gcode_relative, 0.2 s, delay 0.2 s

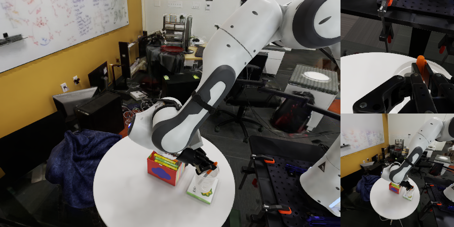R 395 7 131, -79 -21 -58, -26 97 1, 12. Camera 486 473 668, 13 -81 -57, -98 -19 4

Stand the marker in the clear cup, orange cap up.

G91 G1 X2.4 Y0.9 Z4.7 A0.0 B0.0 C0.0 S30.7
